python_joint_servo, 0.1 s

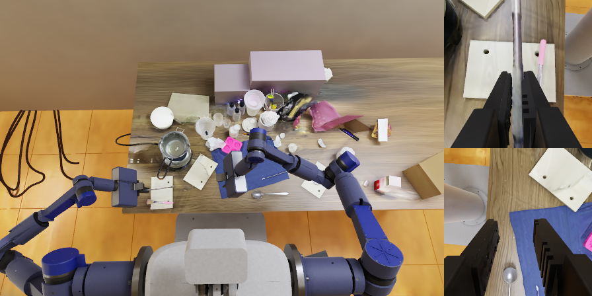R joints -38 85 36 -107 61 108 -14, 319 -24 229, -3 33 -95, 100 9 0, 22. L joints 61 35 -42 -123 -76 66 32, 314 306 130, 6 -57 -82, -99 -11 0, 5. Camera 57 -12 1310, 35 0 -94, -2 -100 0
right.servo_j([-0.663, 1.488, 0.633, -1.873, 1.071, 1.878, -0.249])
right.gripper.move(0.022)
left.servo_j([1.061, 0.618, -0.736, -2.151, -1.319, 1.158, 0.562])
left.gripper.move(0.005)

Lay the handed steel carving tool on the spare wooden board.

right.servo_j([-0.669, 1.489, 0.626, -1.869, 1.062, 1.873, -0.247])
left.servo_j([1.088, 0.631, -0.712, -2.117, -1.287, 1.120, 0.588])
left.gripper.move(0.000)
